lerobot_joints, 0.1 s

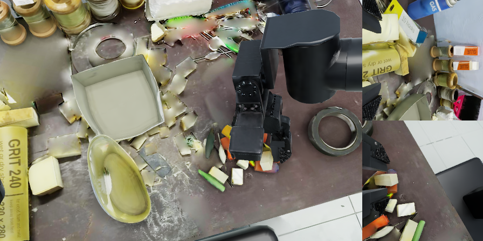R joints -87 -51 111 -111 -4 -4 88, 270 -213 46, -46 -16 -88, 37 86 -35, 30. L joints 19 9 28 -154 -13 72 -55, 374 331 144, 79 -22 -57, -26 -96 0, 82. Camera 167 -3 767, 30 -8 -95, -26 -97 0
{"right_j1.pos": -87.5, "right_j2.pos": -51.5, "right_j3.pos": 111.0, "right_j4.pos": -110.9, "right_j5.pos": -4.4, "right_j6.pos": -3.6, "right_j7.pos": 87.6, "right_grip.pos": 37, "left_j1.pos": 18.7, "left_j2.pos": 9.2, "left_j3.pos": 28.4, "left_j4.pos": -154.3, "left_j5.pos": -12.9, "left_j6.pos": 72.3, "left_j7.pos": -55.1, "left_grip.pos": 100}

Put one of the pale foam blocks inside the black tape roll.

{"right_j1.pos": -87.0, "right_j2.pos": -51.5, "right_j3.pos": 111.4, "right_j4.pos": -111.1, "right_j5.pos": -3.7, "right_j6.pos": -3.6, "right_j7.pos": 87.1, "right_grip.pos": 6, "left_j1.pos": 18.7, "left_j2.pos": 9.2, "left_j3.pos": 28.4, "left_j4.pos": -154.3, "left_j5.pos": -12.9, "left_j6.pos": 72.3, "left_j7.pos": -55.1, "left_grip.pos": 100}
